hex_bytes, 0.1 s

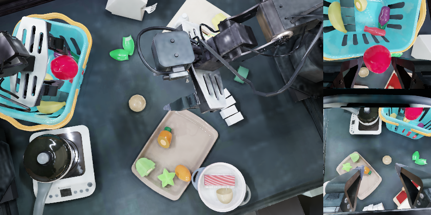R 4 464 115, -65 73 -22, -25 6 97, 60. L -207 518 174, 9 96 26, 20 -28 94, 50. Camera 707, 0 99 17, 100 0 0

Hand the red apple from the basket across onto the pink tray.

7FD80B8057FC7FC80C00274C7FA7EE7C67A28D1DAD
